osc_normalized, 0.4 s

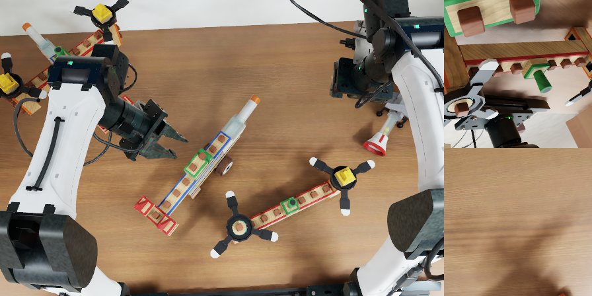R 392 -239 238, 21 7 -98, -16 -98 -10, 58. L 294 107 239, -17 -63 -76, 68 -63 37, 28. Camera 30 27 893, 36 -1 -93, -5 -100 -1

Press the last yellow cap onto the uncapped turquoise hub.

[0.070, -0.649, -0.033, 0.020, 0.018, -0.604, -0.21, 0.000, 0.000, 0.000, 0.000, 0.000, 0.000, 0.38]
